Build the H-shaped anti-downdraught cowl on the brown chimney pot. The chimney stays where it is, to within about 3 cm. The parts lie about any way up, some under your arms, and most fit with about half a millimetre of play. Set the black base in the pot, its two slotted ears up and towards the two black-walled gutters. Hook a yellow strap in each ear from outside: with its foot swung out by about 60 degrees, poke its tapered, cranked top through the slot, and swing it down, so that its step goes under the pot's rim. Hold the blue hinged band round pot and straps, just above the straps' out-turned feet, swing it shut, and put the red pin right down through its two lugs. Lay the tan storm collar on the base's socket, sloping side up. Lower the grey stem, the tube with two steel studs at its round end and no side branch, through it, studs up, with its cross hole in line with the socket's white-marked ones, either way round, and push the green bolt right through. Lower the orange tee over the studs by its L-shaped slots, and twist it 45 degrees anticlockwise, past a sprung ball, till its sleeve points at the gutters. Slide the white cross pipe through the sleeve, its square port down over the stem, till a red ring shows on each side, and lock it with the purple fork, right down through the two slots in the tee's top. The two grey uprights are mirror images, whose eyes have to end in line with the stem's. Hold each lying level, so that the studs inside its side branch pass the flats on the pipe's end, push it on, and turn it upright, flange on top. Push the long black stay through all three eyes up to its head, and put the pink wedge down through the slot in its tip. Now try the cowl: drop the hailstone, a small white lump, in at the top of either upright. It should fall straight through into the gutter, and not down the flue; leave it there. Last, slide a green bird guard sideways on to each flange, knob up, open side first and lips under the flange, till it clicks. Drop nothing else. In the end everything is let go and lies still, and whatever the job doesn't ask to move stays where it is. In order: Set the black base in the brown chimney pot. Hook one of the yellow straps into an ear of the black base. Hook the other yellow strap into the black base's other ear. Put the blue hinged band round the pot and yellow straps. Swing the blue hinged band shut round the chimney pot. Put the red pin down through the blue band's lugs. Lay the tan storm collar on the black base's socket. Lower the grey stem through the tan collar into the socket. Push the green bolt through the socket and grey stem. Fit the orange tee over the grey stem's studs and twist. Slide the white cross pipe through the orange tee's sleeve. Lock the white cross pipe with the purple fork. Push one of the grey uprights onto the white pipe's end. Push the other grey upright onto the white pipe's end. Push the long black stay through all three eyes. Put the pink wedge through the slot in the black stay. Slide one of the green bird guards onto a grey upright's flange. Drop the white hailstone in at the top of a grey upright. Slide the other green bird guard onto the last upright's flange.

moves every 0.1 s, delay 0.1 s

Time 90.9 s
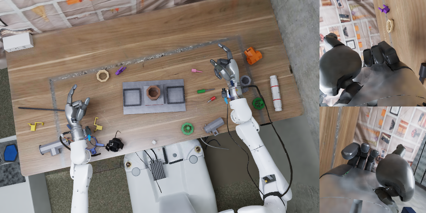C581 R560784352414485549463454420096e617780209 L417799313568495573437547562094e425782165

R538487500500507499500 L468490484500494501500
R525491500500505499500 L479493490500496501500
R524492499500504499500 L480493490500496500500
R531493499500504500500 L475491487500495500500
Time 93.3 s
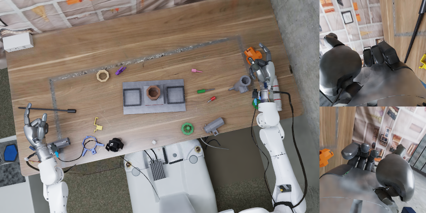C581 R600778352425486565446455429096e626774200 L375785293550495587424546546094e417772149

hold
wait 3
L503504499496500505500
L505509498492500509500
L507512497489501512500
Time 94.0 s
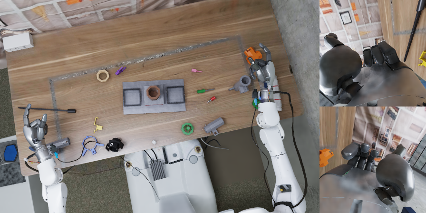C581 R600778352425486565446455429096e626774200 L376786292549501587422544544094e416771148

L509514496488502513500
L508514495487502514482
L507515494487502514482
L506514494488501515485
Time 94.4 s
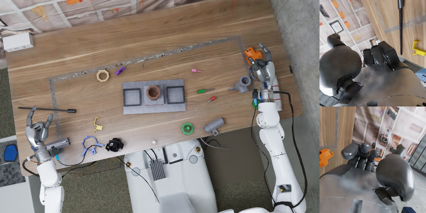C581 R600778352425486565446455429096e626774200 L378792291549525584415535539079e412764145

L505515493488501515493
L505515492488501515500
L504514492488501515500
L503513492488501516500
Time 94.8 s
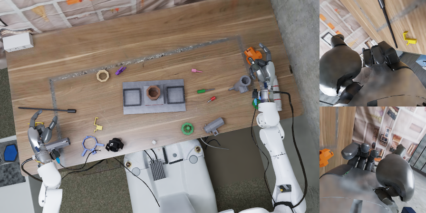C581 R600778352425486565446455429096e626774200 L380798288542549577409523535068e408756143

L502512491489501516500
L501510491489501516500
L500511490489501516500
L500508491490501516500
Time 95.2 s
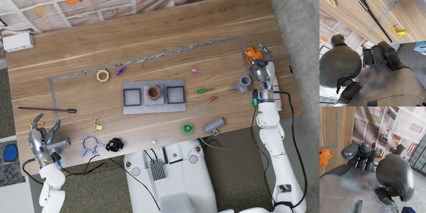C581 R600778352425486565446455429096e626774200 L380803284529569567406507533068e404749143

L499509490491501516500
L499508490491502517500
L498508490491501517500e499497500
L498507490491501517500e500500500
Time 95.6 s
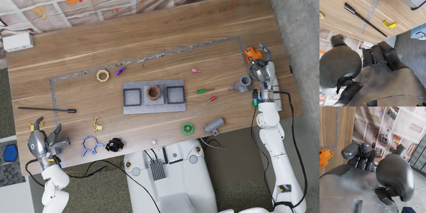C581 R600778352425486565446455429096e626774200 L378806280511582557407488535068e402743144

L499507490492501516500
L500506491492501517500
L499506491492502517500
L500505491492502517500e499501503
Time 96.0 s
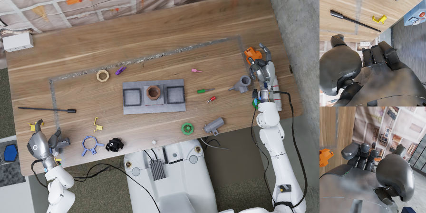C581 R600778352425486565446455429096e626774200 L377808277490588547413470538068e401741146

L499505490492502518500e501505502
L500505491493502516500
L500503492494502517500
L500500493495503518500
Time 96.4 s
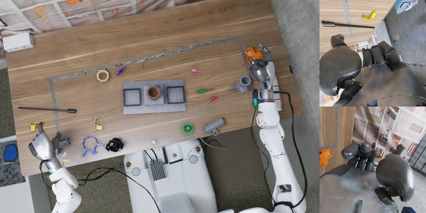C581 R600778352425486565446455429096e626774200 L375809273469587539424453545068e400741148

L502501493494503518500e499504505
L502500493494503518500e501508503
L503503492495503516500
L503502493495504517500
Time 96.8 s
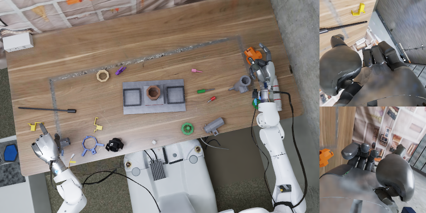C581 R600778352425486565446455429096e626774200 L375807271448578535441438551068e399741151

L504499495495504518500
L505500495495504518500e501509503
L506502494495505517500e503511499
L504505492495504516500
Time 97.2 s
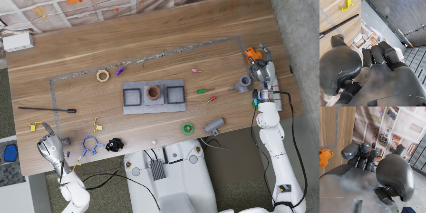C581 R600778352425486565446455429096e626774200 L377804270431563536464427558068e399742154

L504502494496505517500
L506501495497505517500
L507501495496505517500
L508502495496506517500e505511492
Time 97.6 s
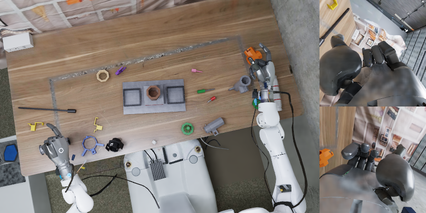C581 R600778352425486565446455429096e626774200 L380802269420545540488423562068e400745154

L508502496497506517500e506512489
L506502495498506517500
L509499497498507517500
L512501497497508517500
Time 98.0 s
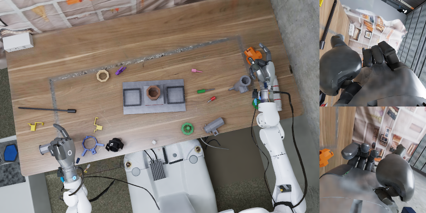C581 R600778352425486565446455429096e626774200 L386800268416526548514425564068e401749152

L513501498498508516500e506507489
L513502498498508516500e507508487
L513501496499508516500
L514500497499509516500
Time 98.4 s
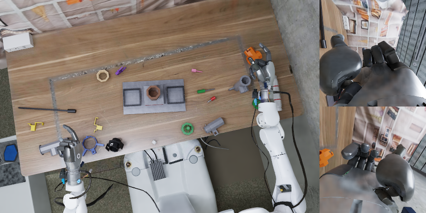C581 R600778352425486565446455429096e626774200 L393800268420507559540432562068e403751149

L516503497499510516500
L518504497499511516500e506506489
L519505496499511515500e507507487
L517505494499511515500
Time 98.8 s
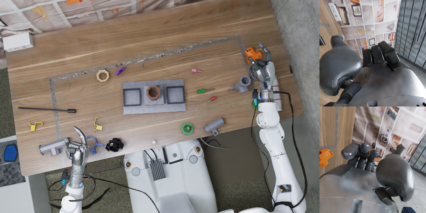C581 R600778352425486565446455429096e626774200 L402801267431491571563445554068e404752147

L518505495499511515500
L521508494499512515500
L522510494499513514500e506506493
L521511493499513513500e507508492
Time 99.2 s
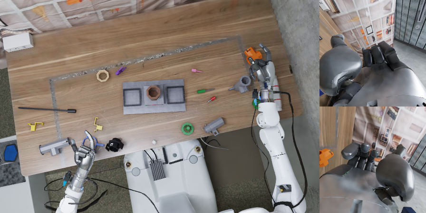C581 R600778352425486565446455429096e626774200 L411803264448478583582460541068e405752146

L519511491499512513500
L520511490499513513500
L522512489499514513500
L521514489499514513500e503505499
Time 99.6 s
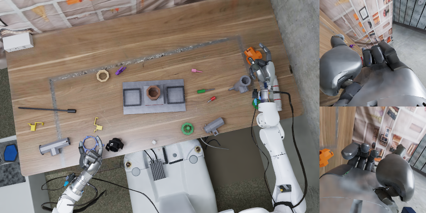C581 R600778352425486565446455429096e626774200 L421808260470472591594477524068e406754144

L521515488498515512500e504506498
L519515486498514511500
L519516485499515511500
L520518483498516511500
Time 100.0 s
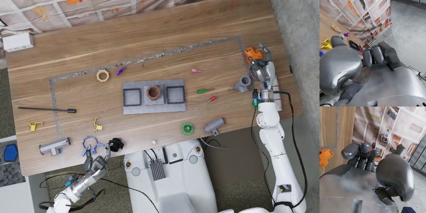C581 R600778352425486565446455429096e626774200 L431814254496471596600494503068e406755145

L518517484498514510500
L511511490499509506500e503505499
L508509491499507504500e505507498
L508509491499507505500
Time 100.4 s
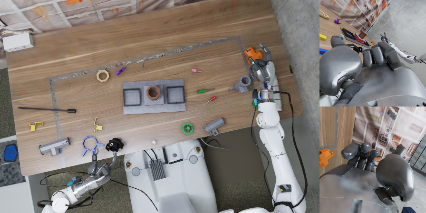C581 R600778352425486565446455429096e626774200 L437820248516474595599506485068e406756146

L508510491499508505500
L506507493499506504500
L504505495499504503500
L504505495499504502500e502503499
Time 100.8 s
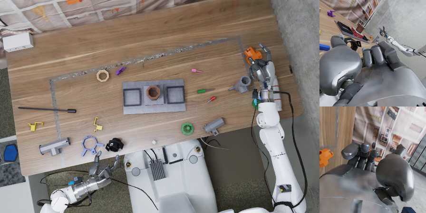C581 R600778352425486565446455429096e626774200 L440823245526476594597511476068e407757147

L505505495499504502500e503504499
L503504497500503502500
L503504496500503502500
L504505496499503502500
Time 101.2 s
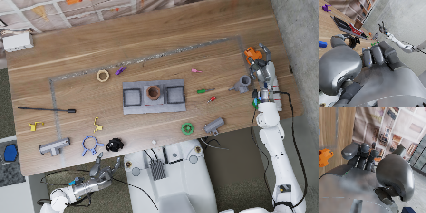C581 R600778352425486565446455429096e626774200 L442825243531478592595514471068e407758147

L504505496
L502502498
hold
hold
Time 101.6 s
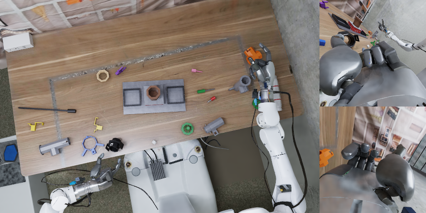C581 R600778352425486565446455429096e626774200 L443826242533479592594515469068e407758148

hold
L502506508500502500500
L504510516500503500500
L503507515
L502506512
L502507511500501500500e499505516
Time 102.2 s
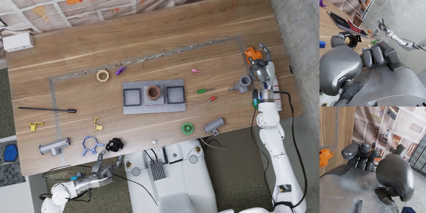C581 R600778352425486565446455429096e626774200 L444829247536479591593515467068e408762152

L503506511e498504517
L502506508
L503506505
L503505506
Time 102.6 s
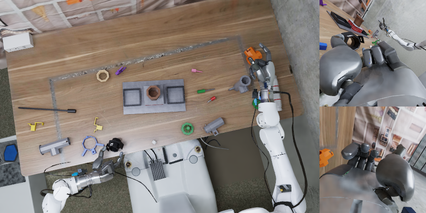C581 R600778352425486565446455429096e626774200 L444831250536479591593515466068e408763156

L502504505
L502504506500500500494e499501510
L502505506500500500494e499501511
L502504504
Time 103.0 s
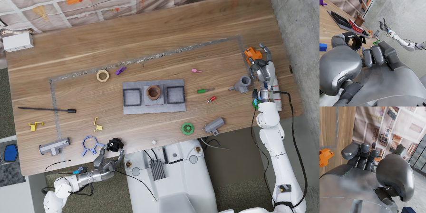C581 R600778352425486565446455429096e626774200 L445832253536479591593515466063e408765158

L501503501
hold
hold
hold
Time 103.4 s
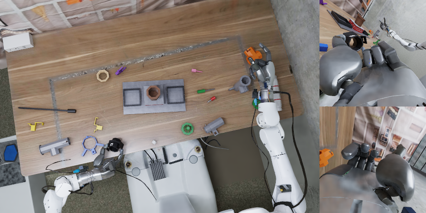C581 R600778352425486565446455429096e626774200 L445833253536479591593515466062e408765160

L501500500500500500460
L501500500500500500460
L501500500500500500460
L500500500500500500460
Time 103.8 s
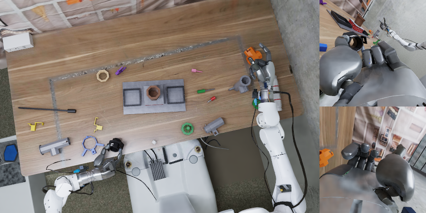C581 R600778352425486565446455429096e626774200 L445833253536479591593515466043e408765160

L500500500500500500460
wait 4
L500489500
L500479500
L500473500
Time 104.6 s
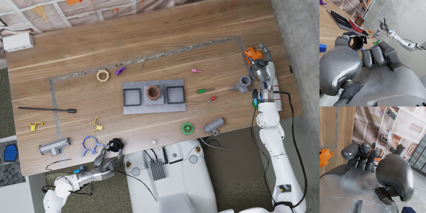C581 R600778352425486565446455429096e626774200 L445830253536479591593515466043e407763159

L501475499
L501485499
L501494500
hold
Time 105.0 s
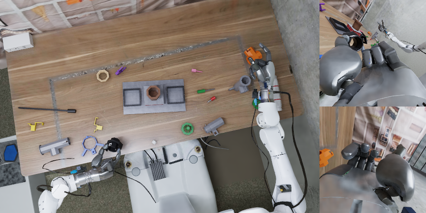C581 R600778352425486565446455429096e626774200 L445823253536479591593515466043e403755157

hold
hold
L503500505498495499490
L506500509496490499490
L512500509493488498490
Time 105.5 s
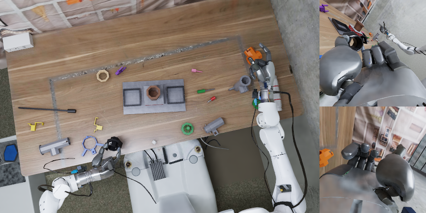C581 R600778352425486565446455429096e626774200 L445823255531481593595514471043e403754156

L514499510491486497490
L516499511489487496490e498484487
L518499510488489495490e499489489
L516497512487490495490
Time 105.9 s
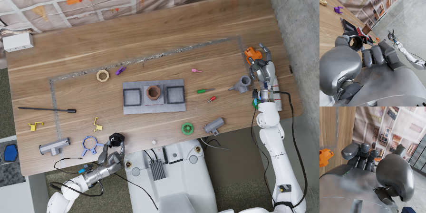C581 R600778352425486565446455429096e626774200 L449824260511494599599507489043e401746152

L515496513487491495490
L516498513485493496490e498493501
L516499512484494496490e501501499
L515495515485496496490
